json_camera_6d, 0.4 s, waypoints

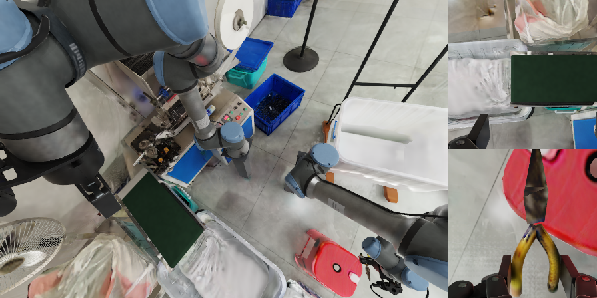R 786 605 895, 20 37 91, -98 -1 21, 43. L -255 101 341, -19 65 73, -75 -58 32, 87. Camera 1658, -19 -37 -91
{"right": {"position": [0.786, 0.605, 0.895], "rotation": [-0.087, 0.930, -0.357, -0.977, -0.009, 0.214], "gripper": 0.043}, "left": {"position": [-0.255, 0.101, 0.341], "rotation": [-0.634, 0.488, -0.600, -0.750, -0.579, 0.321], "gripper": 0.087}}

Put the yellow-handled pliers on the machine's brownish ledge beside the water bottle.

{"right": {"position": [0.838, 0.461, 0.845], "rotation": [0.099, 0.916, -0.389, -0.975, 0.167, 0.145], "gripper": 0.003}, "left": {"position": [-0.255, 0.101, 0.341], "rotation": [-0.634, 0.488, -0.600, -0.750, -0.578, 0.322], "gripper": 0.087}}
